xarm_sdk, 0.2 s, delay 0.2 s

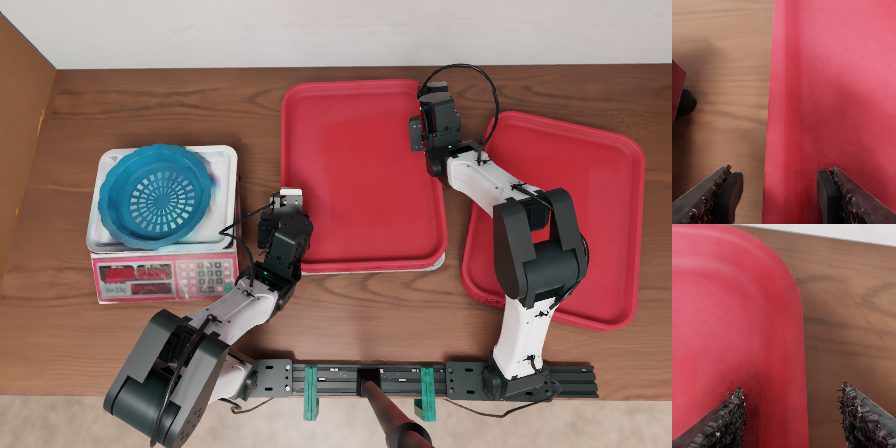R 546 -145 89, 75 -8 -65, 4 -98 18, 42. L 336 175 88, 83 13 -54, 3 -98 -18, 35. Camera 32 45 916, 31 2 -95, 1 -100 -2
right.set_servo_cartesian([546.1, -145.0, 88.9, 164.7, -47.5, 13.9])
right.set_gripper_position(394)
left.set_servo_cartesian([335.8, 175.1, 87.7, -161.2, -55.5, -13.7])
left.set_gripper_position(332)

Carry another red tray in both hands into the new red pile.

right.set_servo_cartesian([545.4, -145.1, 87.7, 164.3, -47.1, 14.3])
right.set_gripper_position(183)
left.set_servo_cartesian([335.8, 174.7, 88.7, -161.5, -55.7, -13.6])
left.set_gripper_position(187)
